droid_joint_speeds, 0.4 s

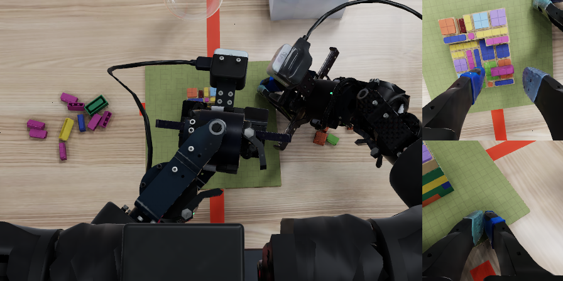R joints 23 23 -46 40 6 33 16, 317 -75 13, 42 67 -61, 85 -52 0, 0. L joints -4 3 41 86 1 32 67, 245 -18 60, 38 -7 -92, -16 -99 1, 39. Camera -15 -2 849, 29 1 -96, -3 -100 -1

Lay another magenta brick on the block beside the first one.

[0.05, 0.05, -0.20, 0.01, 0.17, -0.07, 0.01, 1.00, 0.00, -0.09, 0.00, 0.39, 0.15, 0.00, 0.41, 0.60]
